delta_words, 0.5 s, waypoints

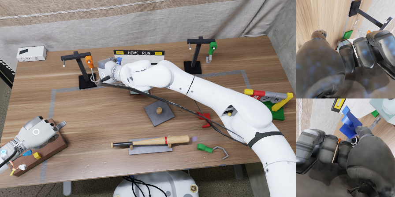R -138 783 550, 15 61 77, 98 0 -19, 18, tips -46 -146 237, -44 -171 237, -21 -138 141, 0 -139 138, 20 -145 131. L -345 834 309, 1 86 52, 51 -45 73, 37, tips -53 138 236, -52 185 236, -21 140 139, 0 142 135, 20 148 127. Camera 1030, 0 88 47, 100 0 0

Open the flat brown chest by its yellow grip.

R right 4 away 18 cw 1 tipright 1 close 18t500500500i500501500 L left 84 down 99 near 85 tipaway 24 ccw 2 tipleft 42 open 2t500500500
